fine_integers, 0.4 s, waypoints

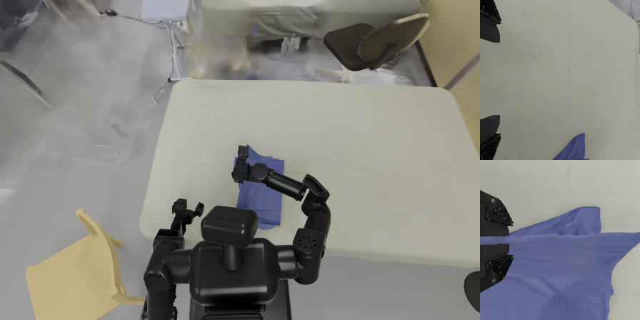R 468 -41 182, 29 -6 -96, -19 -98 0, 9. L 369 236 123, 79 -11 -61, -15 -99 -2, 82. Camera -88 -34 1448, 46 0 -89, -3 -100 -2
46808,-4101,18227,30607,-2948,4608,887,36936,23607,12292,27589,-2266,13701,8240

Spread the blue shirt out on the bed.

46450,-9917,24774,30619,-2808,4931,0,36936,23607,12292,27589,-2266,13701,8240
